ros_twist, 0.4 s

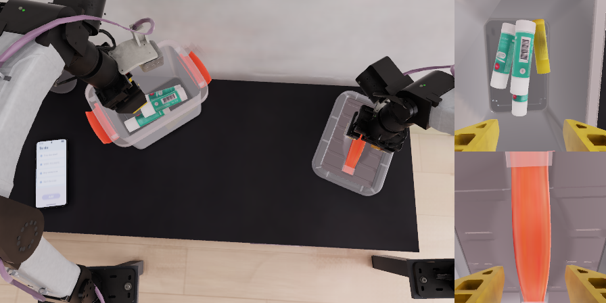R 308 -219 41, -1 0 -100, -43 -90 0, 46. L 379 281 172, 5 -27 -96, -84 -53 10, 47. Camera 109 102 771, 23 -1 -97, -2 -100 0

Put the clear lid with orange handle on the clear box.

right_twist: {linear: {x: -0.001, y: -0.001, z: -0.036}, angular: {x: 0.00, y: 0.00, z: 0.00}}
right_gripper: {position: 0.047}
left_twist: {linear: {x: -0.003, y: 0.000, z: -0.002}, angular: {x: 0.00, y: 0.00, z: 0.00}}
left_gripper: {position: 0.048}
